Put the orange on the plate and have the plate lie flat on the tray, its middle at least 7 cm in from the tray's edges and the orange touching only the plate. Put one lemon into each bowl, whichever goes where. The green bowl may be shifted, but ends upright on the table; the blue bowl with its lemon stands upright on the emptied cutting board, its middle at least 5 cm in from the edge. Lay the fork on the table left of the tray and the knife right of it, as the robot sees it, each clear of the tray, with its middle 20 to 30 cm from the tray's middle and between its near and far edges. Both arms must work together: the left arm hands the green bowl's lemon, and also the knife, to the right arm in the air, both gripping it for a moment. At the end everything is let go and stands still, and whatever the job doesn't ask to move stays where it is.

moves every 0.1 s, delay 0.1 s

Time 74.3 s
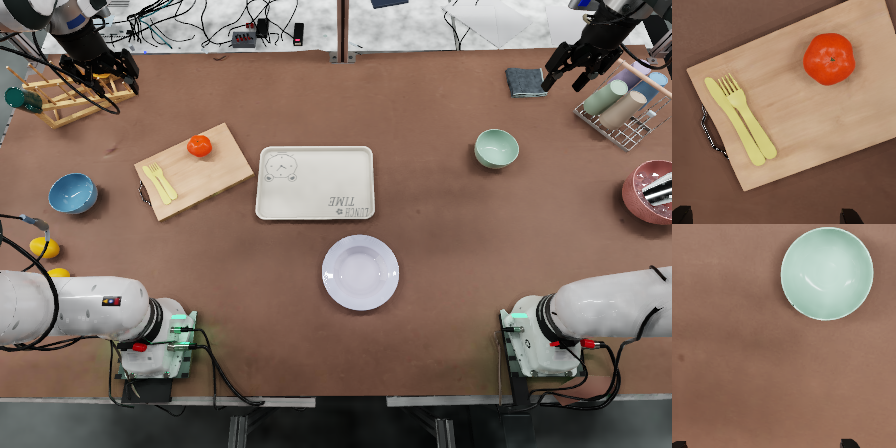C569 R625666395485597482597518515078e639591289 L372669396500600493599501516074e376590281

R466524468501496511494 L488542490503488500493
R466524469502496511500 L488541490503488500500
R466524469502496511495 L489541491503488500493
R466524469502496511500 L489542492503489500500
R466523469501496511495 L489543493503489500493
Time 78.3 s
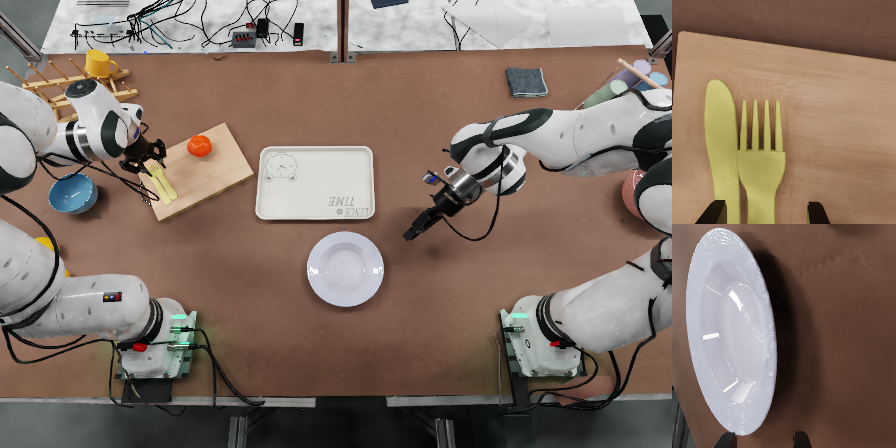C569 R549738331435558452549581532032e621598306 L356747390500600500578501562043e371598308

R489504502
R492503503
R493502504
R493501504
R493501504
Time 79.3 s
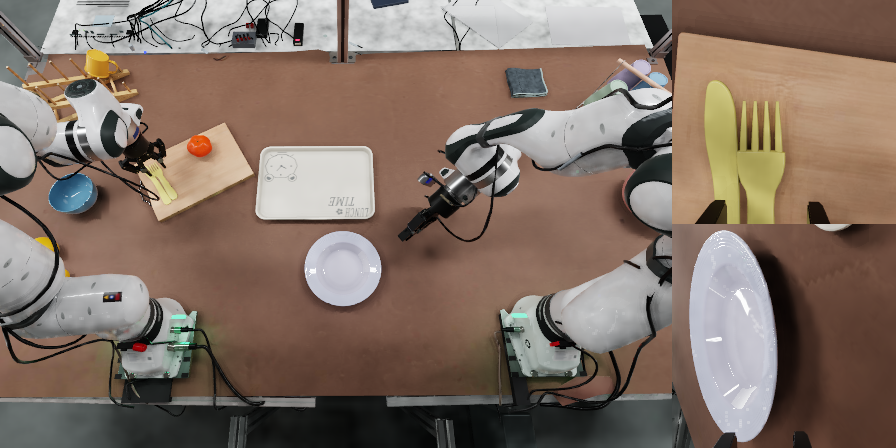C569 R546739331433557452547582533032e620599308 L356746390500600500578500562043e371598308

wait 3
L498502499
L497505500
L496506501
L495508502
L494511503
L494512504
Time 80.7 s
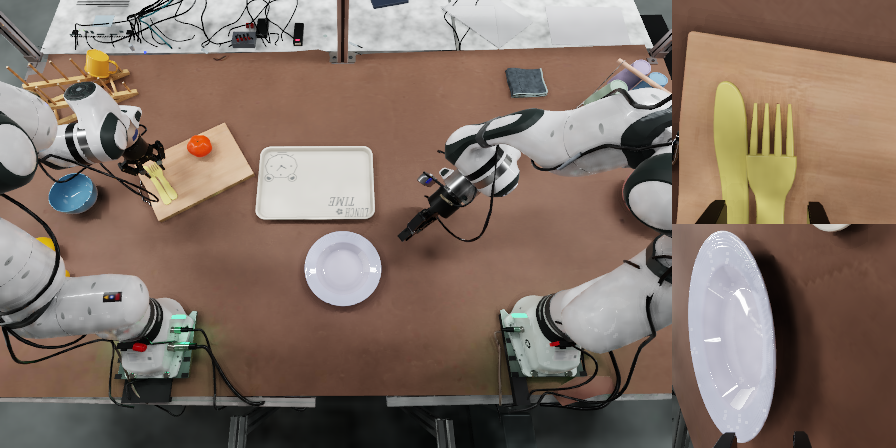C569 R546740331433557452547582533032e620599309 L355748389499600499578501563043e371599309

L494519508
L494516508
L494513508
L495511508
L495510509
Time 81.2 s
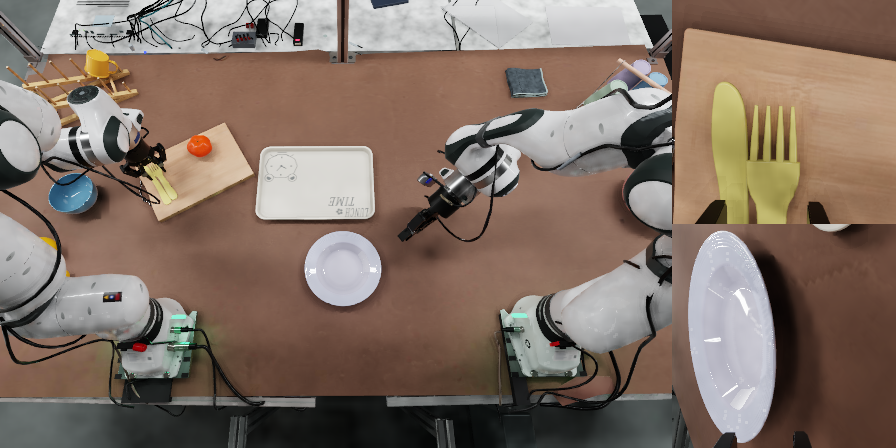C569 R546740331433557452547582533032e620599309 L355751389499600499577501563043e371600312

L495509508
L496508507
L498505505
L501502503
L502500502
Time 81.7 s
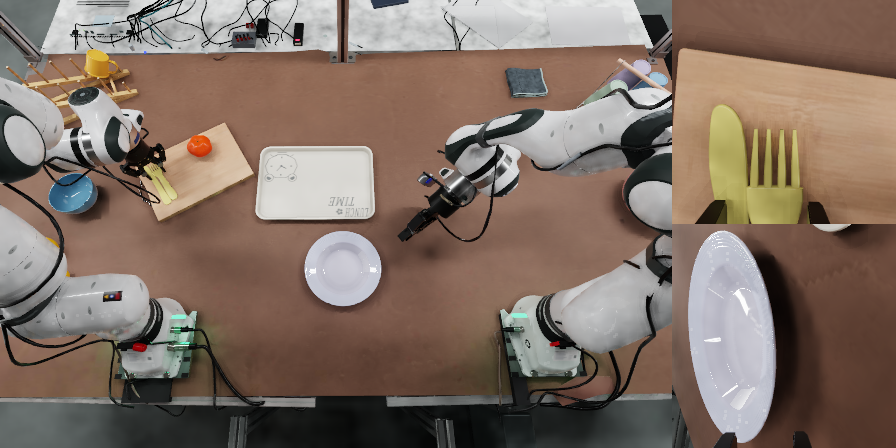C569 R546740331433557452547582533032e620599309 L353754391499600499578501562043e370601315

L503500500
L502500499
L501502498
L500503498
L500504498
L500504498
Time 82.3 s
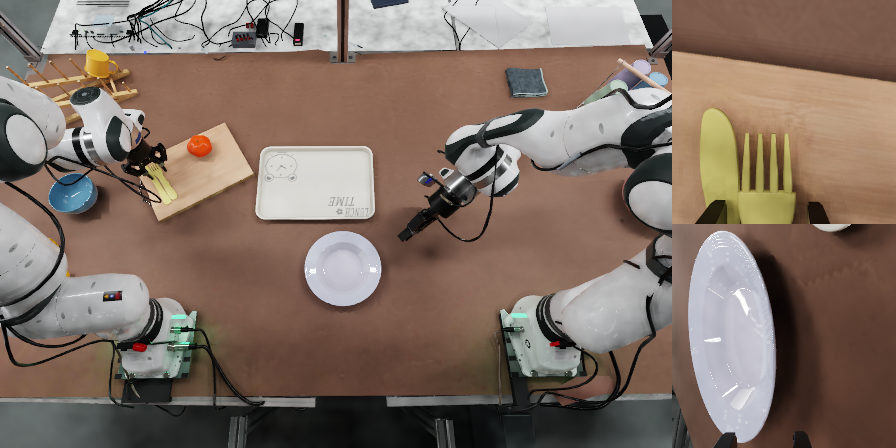C569 R546740331433557452547582533032e620599309 L353754392500600500578501562043e370602315

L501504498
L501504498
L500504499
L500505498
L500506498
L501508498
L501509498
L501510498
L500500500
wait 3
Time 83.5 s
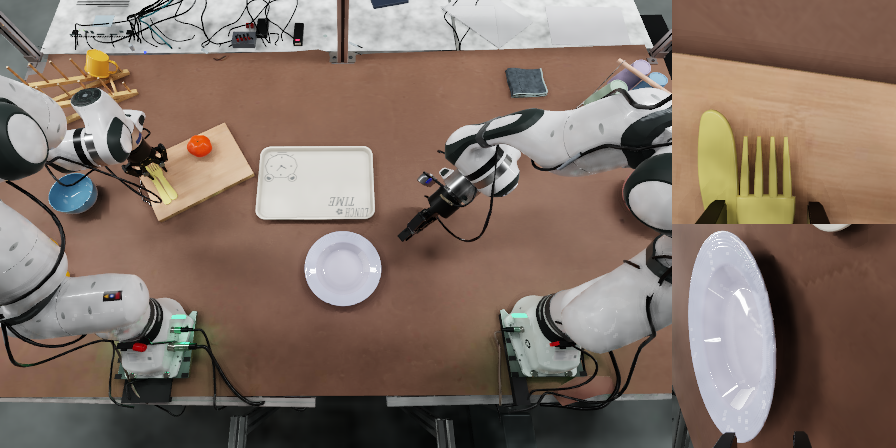C569 R546740331433557452547582533032e620599308 L353755392500600500578500562043e370602316

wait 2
R491504500 L500500499500500500494
R482509501 L500500499500500500494
R469515503 L500500499500500500492
R459522504 L501501498
R455528504 L502501498500500500495
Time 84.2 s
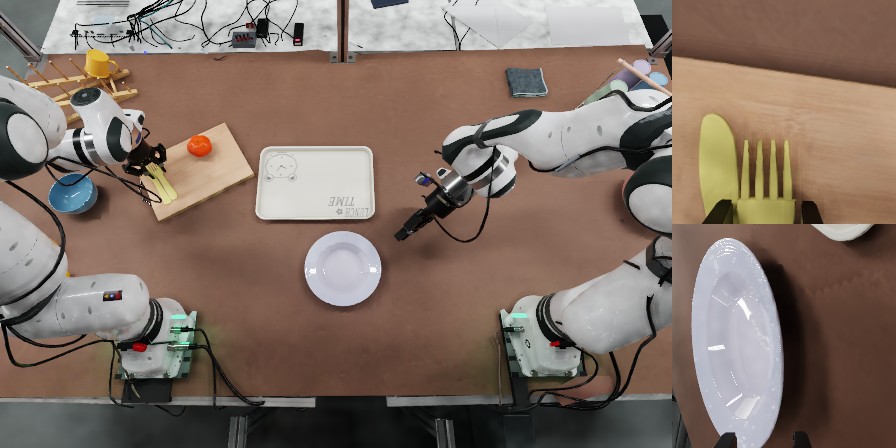C569 R542739331433557454547582534032e618600309 L353755392499600500578500562036e370602316

R456533503 L502501498
R462534500 L502501498500500500495
R469533497497500499500 L502501497
R478527498 L502501497
R481524497 L503501497
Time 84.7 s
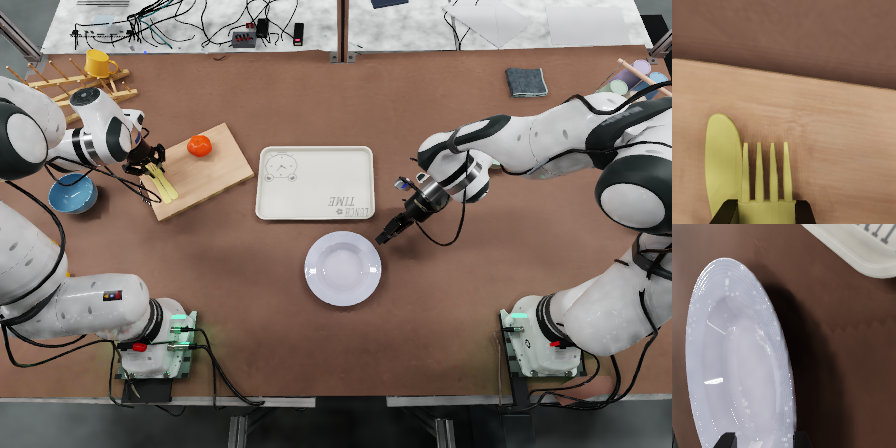C569 R530745330433558453547581534032e612604313 L352755392499600500578500562030e369602316

R483522497 L503501497
R483521496 L503501497
R486520497 L503501497
R487519497 L503501497499500500470
R487519498 L503501497499500500470
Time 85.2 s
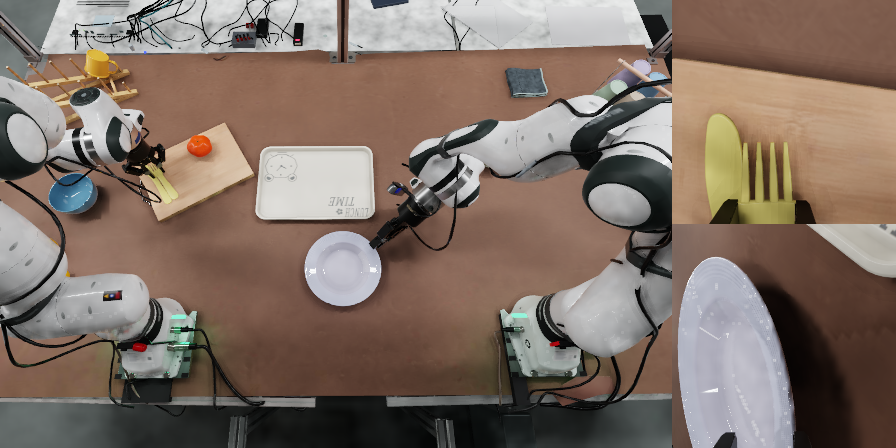C569 R527748328433558453548581533032e609606315 L352755392499600500578500562030e369602316

R486519498 L503502497499500500470
R486520497 L503502497499500500472
R486520497 L503502497499500500472
R488519497 L503502497499500500472
R490519497 L503502497
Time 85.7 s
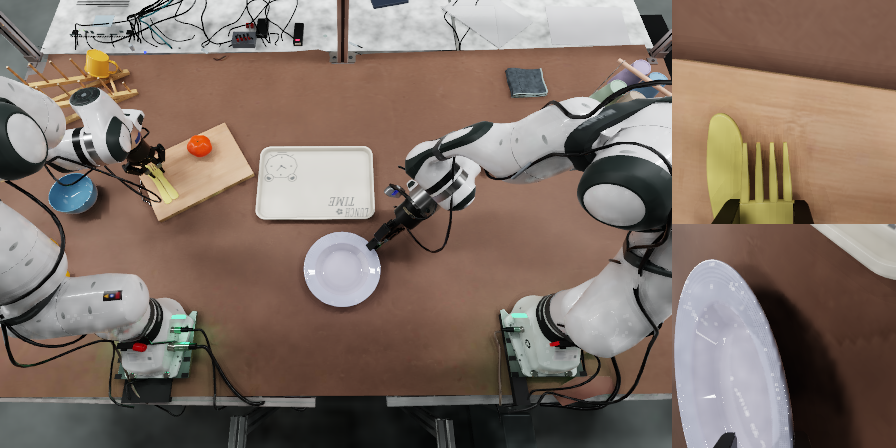C569 R525749327433558454548581533032e608607315 L352755392499600500578500562029e369602316

R491517499 L502502497
R492515501 L502502497
R492515502 L502502497
R493514502 L502502497
R494514501499499501468 L502502497
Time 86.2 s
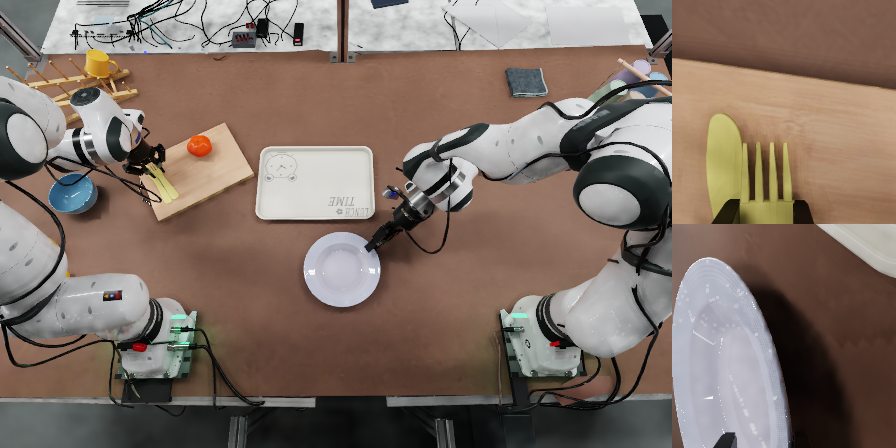C569 R523751326433558453547581533032e607608316 L353755393499600500578500562029e369602316

R496512499499500500468 L502502497
R498508499499500500469 L502502497
R499503499500500500485 L502502497
R500500499500500500490 L502502497
R501500499500500499490 L502502497
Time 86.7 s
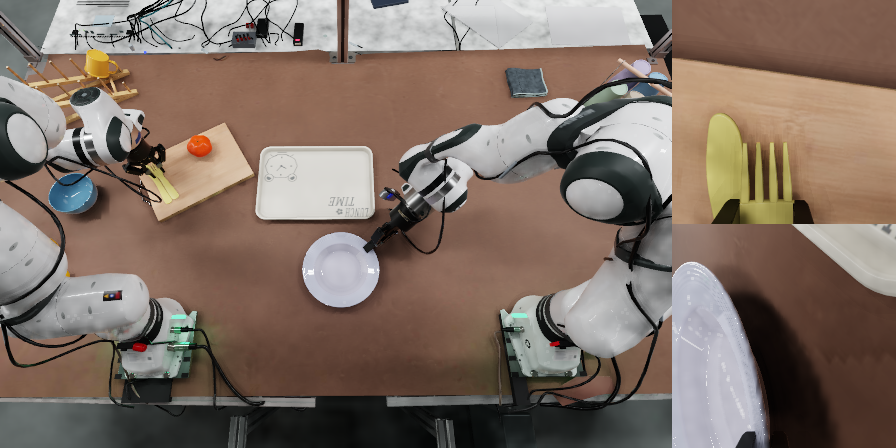C569 R522754327433557453546582533010e605611319 L353755393500600500578500562029e370602316

R501500499500500499490 L502502497
L502502497
L502502497
L502502497
L502502497
L502502497
L502502497
L502502497
L502502497
L502502497
L502502497
L502502497
L502502497
R501489499498500501490 L502492497
R501479499497500503490 L502482497499501500490
R500464500495500507490 L511472494
R500450502492500510490 L518462491500502500490
R499441510491500512491 L528459489501506500490
R500438516490500513492 L534459485502510501490
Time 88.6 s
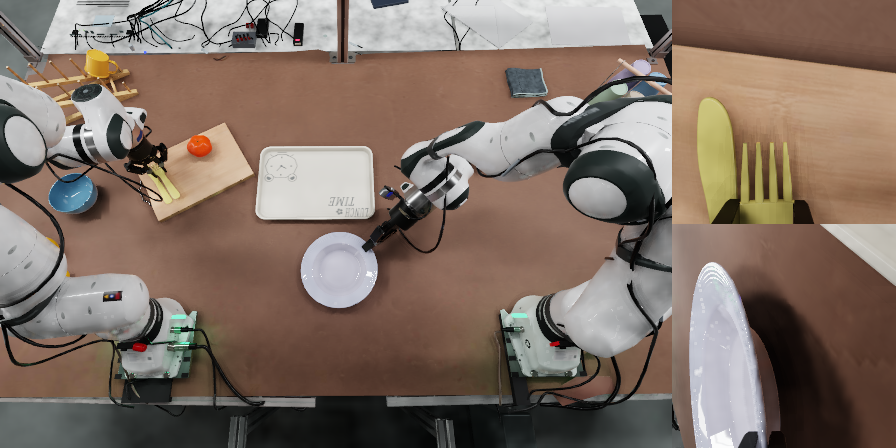C569 R520749326430551450541586530007e606610319 L356752392500600498580501560029e371601314

R499442526492505510494 L538466479502512501490
R498447531493509508495 L539473476501514501490
R495453535495515505495 L537479475501514502490
R491456538496519504495 L536482476501514502490
R490461540497521503495 L535485477502514502490
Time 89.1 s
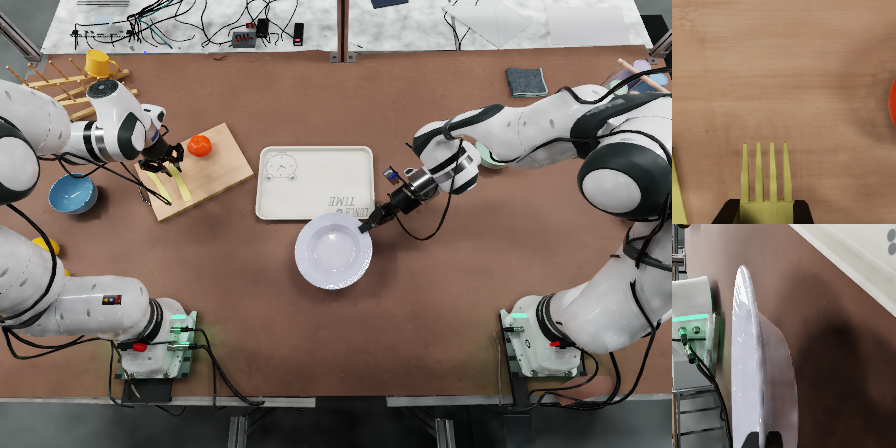C569 R516736337420541456535591520005e611608319 L373745387502600499588499548029e375597305

R490467542498521501495 L534486478502514502490
R490473543499520501495 L534487479503514502490
R488476544499519501495 L534488481503514502490
R486478545499519501495 L534489482504514502490
R484479546499519501495 L534489483504514502490
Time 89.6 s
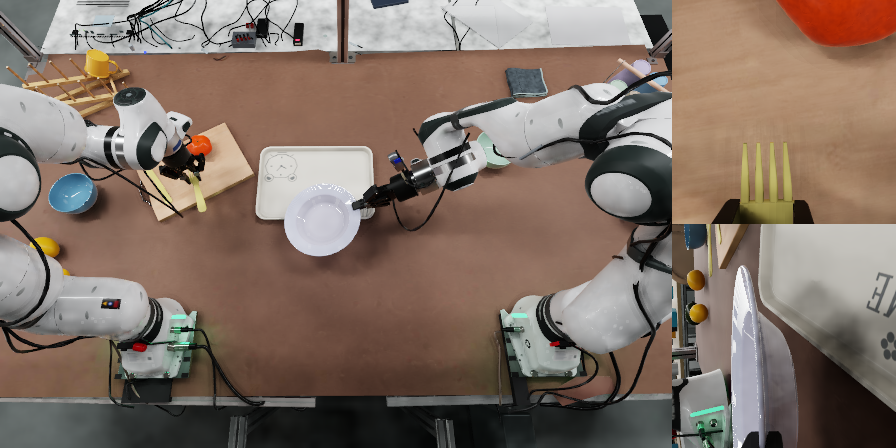C569 R511732353411541478539591510005e612606317 L390745380502600497594499534029e379595302

R483481547499519501495 L534490484504514502490
R481484547499519501495 L533490484504514502490
R481489548499519502495 L533492485505514502490
R480494549499520502495 L533493485505514502490
R481504547500517502495 L532495486505514502490
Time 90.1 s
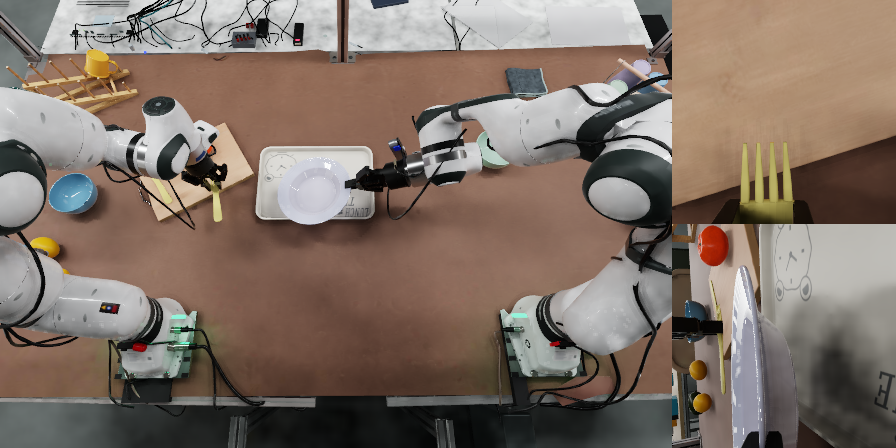C569 R505730369410543502543590499005e610607317 L407746374502600496598499518029e383595300

R481513546501514502495 L532497486505515502490
R486524535502508503495 L529505489505512502490
R490531527502504503495 L526511491504509502490
R494524520503502503495 L516511496504505502490
R497518517503501501495 L507518500503502501490
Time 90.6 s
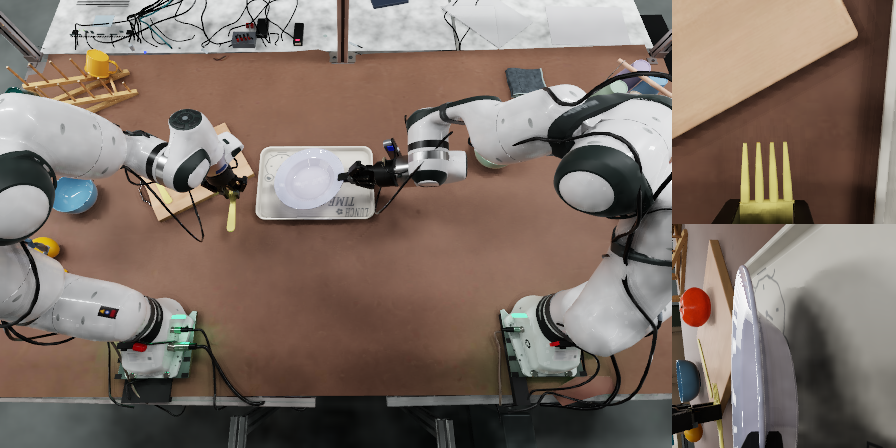C569 R501740378411544513543590491005e604614323 L420748368501600498600499502029e386595300

R497509515503500499495 L500521504503500501490
R498502514503500498495 L497522506503499501490
R501505512502500494495 L496520507503499501490
R503509510501500491495 L496516508503499501490
R505512509500500489495 L497511509503499501490
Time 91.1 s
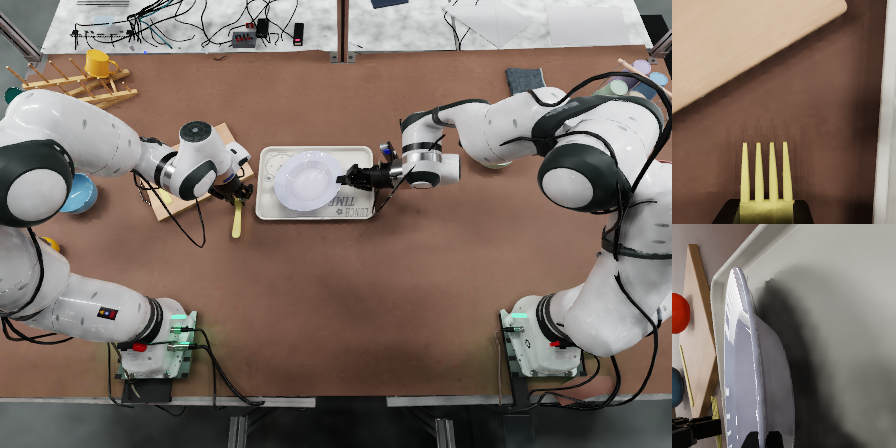C569 R500746380413547514546588491005e602618326 L422757366501600498600499501029e388598307

R506512509499500490495 L498506510503500501490
R507513508499499491514 L499501511504500501490
R508514507498499491508 L499498511504500501490
R509517507498499490508 L498497511504499501490
R506513507498499491500 L498497511504499501490
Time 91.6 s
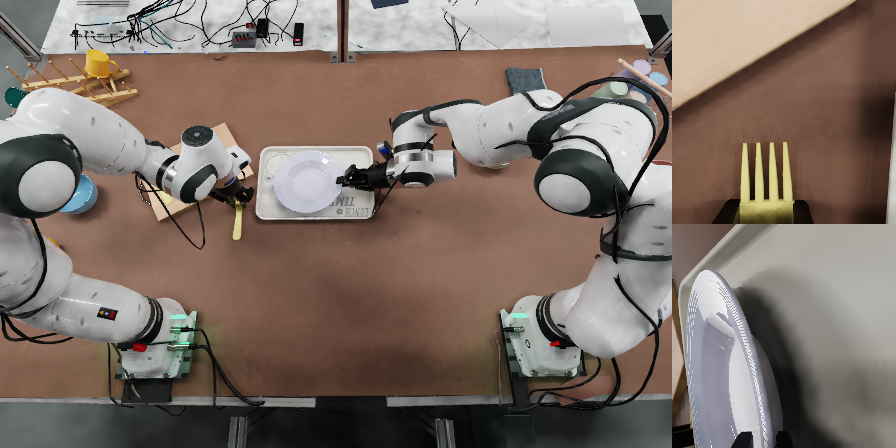C569 R501750380419557515556582489015e600619325 L422760366501600497600499500029e388600310

R501504509499498495517 L498497511504499501490
R499497511500498498518 L498497509
R500495511501499500517 L499498505
R501495511501499500505 L500498503
R502495510
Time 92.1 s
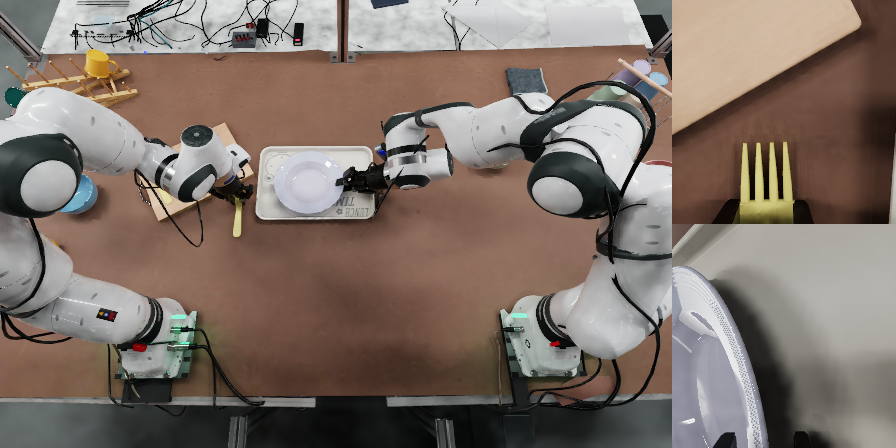C569 R502753380423562513561578488032e598620325 L421759368500600501600500501029e388600310

R501495508
R499495505
R499496501
R499497498
R499498498
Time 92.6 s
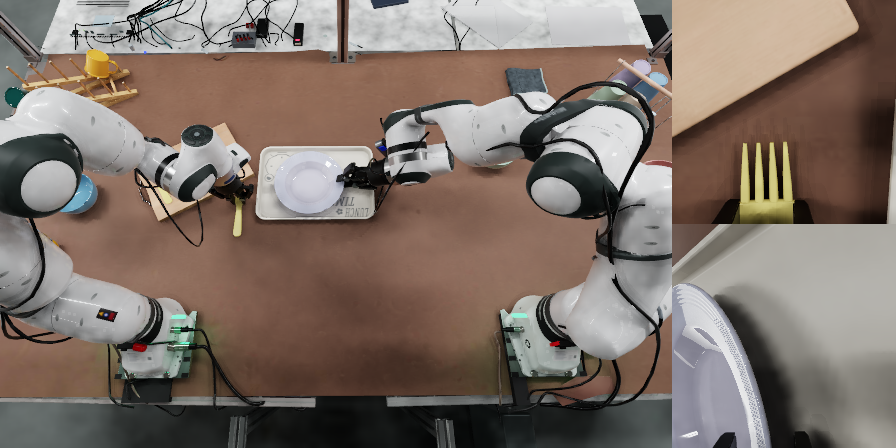C569 R502752383423563514562578489032e598620325 L421759369500600501600500501029e388600310

R500498498
R501498499
hold
R501499499 L500500499499500501518
R501499498 L500500499499500501518
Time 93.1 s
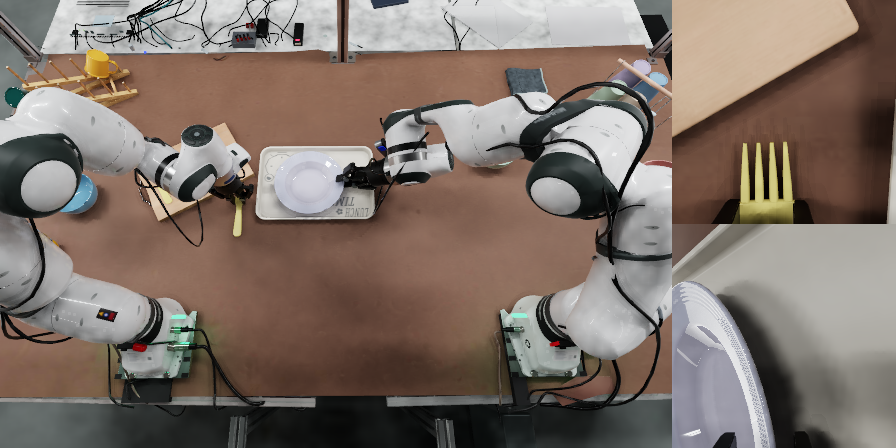C569 R502752383423562513561578490032e598620325 L421759369500600501600500501029e388600310

R501499498 L500500499499500501518
R501499498 L500500499499500500511
R501499498
R501499498
R501499498
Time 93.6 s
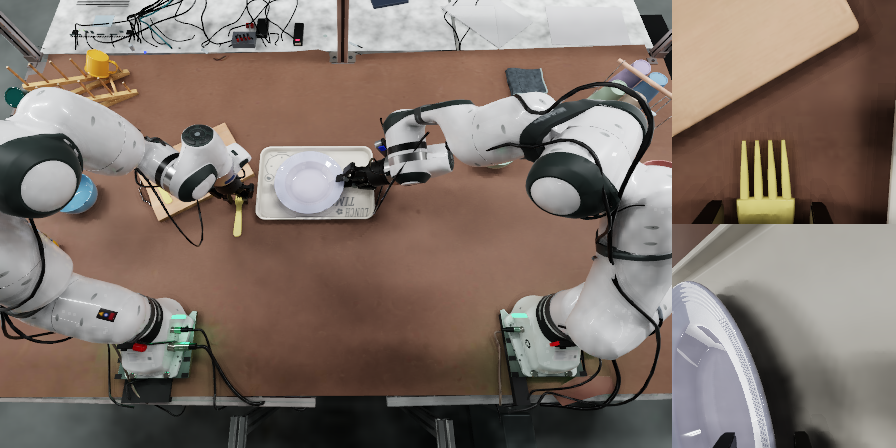C569 R502752383423562513561579490032e598620325 L421759369500600501600500501046e388600310

R501499498
hold
hold
hold
R501498500
R500498500
R500498500
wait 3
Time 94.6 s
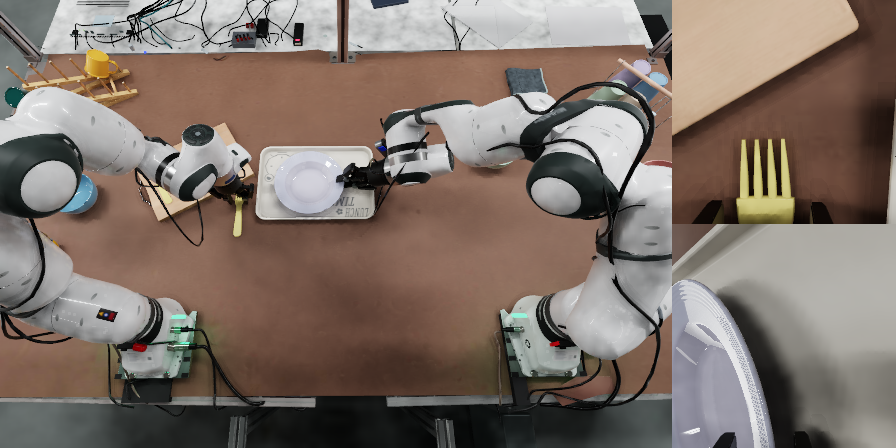C569 R502752382423562513561578490032e598620325 L421759369500600500600500501046e388600310

hold
hold
hold
hold
hold
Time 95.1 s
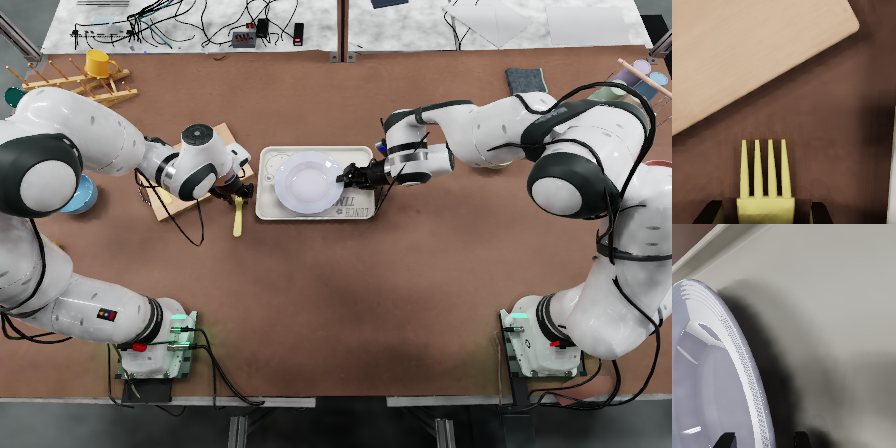C569 R502752382423562513561578490032e598620324 L421759369500600500600500501046e388600310

hold
R507494499 L499489500
R514488498 L498479500
R521481497 L489468502501498501500
R526474497 L479458505501498501500
R526465497503498500500 L467458507502493501500
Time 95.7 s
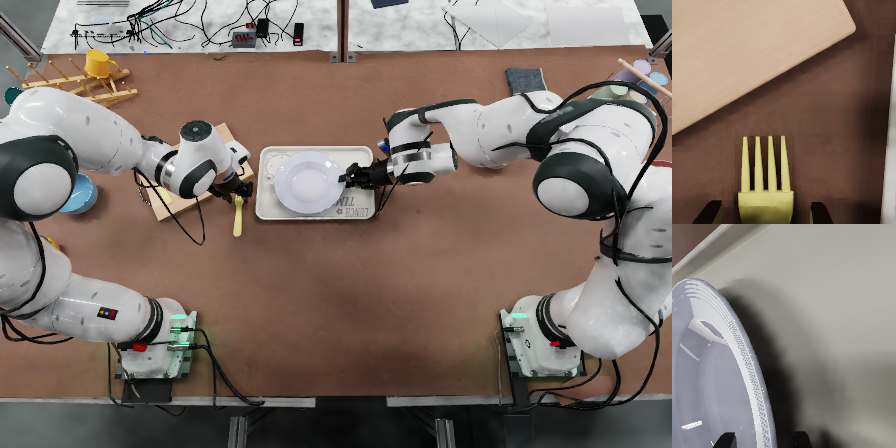C569 R505750381423562513561578490032e600617323 L421756369501600499600499502046e387598308

R524459496505496498500 L459461507502489501500
R520453495507494497500 L452470505502486501500
R517450495509493496500 L449477502501486501500
R507452494511492494500 L448483502501486501500
R499455493513492492500 L448486502501486501500
